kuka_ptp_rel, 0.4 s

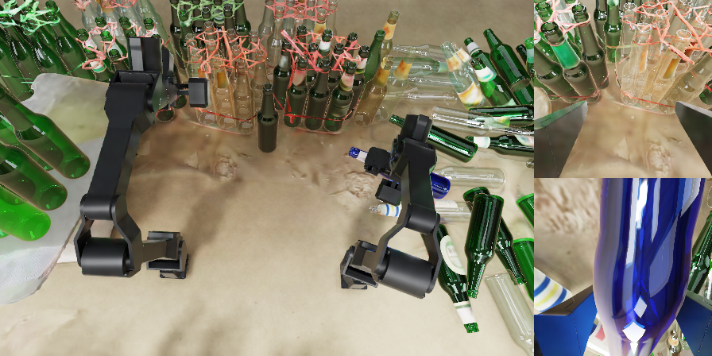R joints -18 71 45 -38 10 -87, 264 -350 105, 37 -31 -88, 82 -33 46, 57. L joints 0 71 74 -45 0 -1, 354 234 281, 75 1 -67, 2 -100 0, 85. Camera -174 -3 853, 47 1 -88, 5 -100 2

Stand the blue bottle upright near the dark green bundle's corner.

R: PTP_REL {A1 3.46, A2 -9.38, A3 -6.17, A4 6.06, A5 0.95, A6 8.93}
R: GRIP(37.9)
